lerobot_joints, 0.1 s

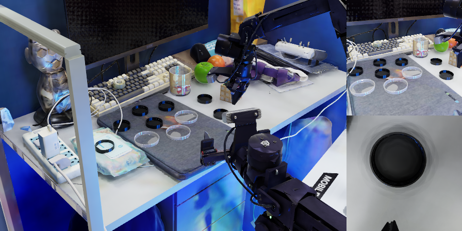R joints 18 114 90 -57 0 0, 394 -176 64, 11 4 -99, 30 -95 -1, 0. L joints -19 3 2 3 15 2, 214 183 199, 83 -56 1, -56 -83 -1, 88. Camera -198 897 725, 53 -68 -51, -79 -62 0
{"right_j1.pos": 18.2, "right_j2.pos": 114.4, "right_j3.pos": 90.2, "right_j4.pos": -56.6, "right_j5.pos": 0.3, "right_j6.pos": 0.4, "right_grip.pos": 0, "left_j1.pos": -19.4, "left_j2.pos": 3.4, "left_j3.pos": 2.4, "left_j4.pos": 2.8, "left_j5.pos": 15.4, "left_j6.pos": 1.8, "left_grip.pos": 100}

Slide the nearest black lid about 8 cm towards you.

{"right_j1.pos": 18.1, "right_j2.pos": 116.5, "right_j3.pos": 92.1, "right_j4.pos": -56.3, "right_j5.pos": 0.4, "right_j6.pos": 0.2, "right_grip.pos": 0, "left_j1.pos": -19.4, "left_j2.pos": 3.4, "left_j3.pos": 2.4, "left_j4.pos": 2.8, "left_j5.pos": 15.4, "left_j6.pos": 1.8, "left_grip.pos": 100}
